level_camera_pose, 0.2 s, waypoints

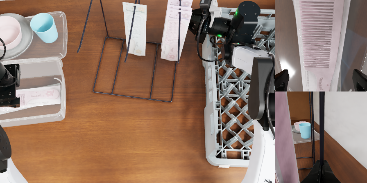R 123 719 518, -95 0 30, 30 -3 95, 4. L -362 823 316, 1 100 -1, -14 1 99, 76. Camera 892, 0 93 37, 100 0 0
R531680380405500530530497595004 L410706329501600499486501599076

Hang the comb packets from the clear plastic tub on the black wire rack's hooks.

R531680380405500530530496595000 L409708330500600499484501599076
